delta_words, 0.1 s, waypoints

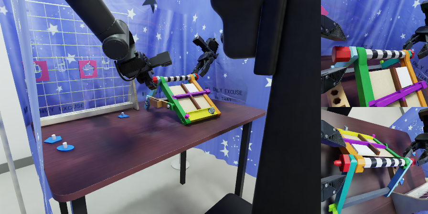R 196 112 1009, -46 67 -58, -53 32 79, 60. L -36 109 847, 25 35 90, 27 87 -42, 57. Camera 281, 0 27 96, 100 1 0

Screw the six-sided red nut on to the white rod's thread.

R near 1 tipaway 0 close 41 L left 2 tipaway 0 close 42
